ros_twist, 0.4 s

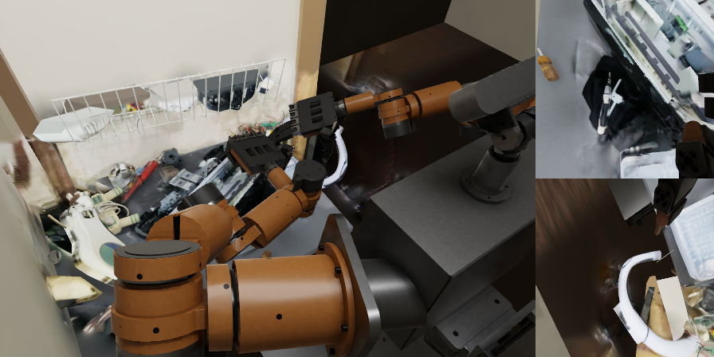R 512 -142 129, -12 -21 -97, -92 -35 19, 150, tips -95 -45 168, -183 -205 112, -160 -230 112, -37 -90 42, -18 -109 35. L 556 48 111, 14 -2 -99, 81 57 10, 27, tips -96 80 143, -88 104 145, -64 121 144, -37 91 42, -19 109 34. Camera -247 500 1059, 57 -36 -74, -53 -85 0

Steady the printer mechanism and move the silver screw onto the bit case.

right_twist: {linear: {x: 0.000, y: 0.000, z: 0.000}, angular: {x: 0.00, y: 0.00, z: 0.00}}
right_gripper: {position: 0.150}
right_thumb: {thumb_x: 0.000, thumb_y: 0.000, thumb_z: 0.000}
right_index: {index_x: 0.000, index_y: 0.000, index_z: 0.000}
right_middle: {middle_x: 0.000, middle_y: 0.000, middle_z: 0.000}
right_ring: {ring_x: 0.000, ring_y: 0.000, ring_z: 0.000}
right_little: {little_x: 0.000, little_y: 0.000, little_z: 0.000}
left_twist: {linear: {x: 0.003, y: 0.003, z: -0.010}, angular: {x: 0.00, y: 0.00, z: 0.00}}
left_gripper: {position: 0.026}
left_thumb: {thumb_x: 0.000, thumb_y: 0.000, thumb_z: 0.000}
left_index: {index_x: 0.000, index_y: 0.000, index_z: 0.000}
left_middle: {middle_x: 0.000, middle_y: 0.000, middle_z: 0.000}
left_ring: {ring_x: 0.000, ring_y: 0.000, ring_z: 0.000}
left_little: {little_x: 0.000, little_y: 0.000, little_z: 0.000}
